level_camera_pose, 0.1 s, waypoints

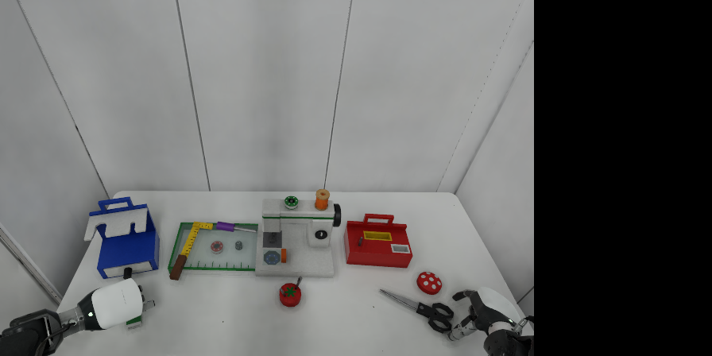R 445 794 368, -56 77 30, 48 1 87, 96, tips -64 93 175, -57 212 162, -41 122 106, -58 127 97, -85 124 93. L -332 787 384, -11 88 46, 94 -7 34, 57, tips -4 113 189, -5 191 182, 5 124 115, 24 130 113, 45 130 116. Camera 828, -1 67 74, 100 1 0
R611699342444577530548501587096t500500500i500500500m500500500r500500500l500500500 L417697346489588546594493534057t500500500i500500500m500500500r500500500l500500500

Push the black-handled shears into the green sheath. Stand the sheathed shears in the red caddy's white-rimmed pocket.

R611699342443576531548501587096 L414697346486586548595499530056
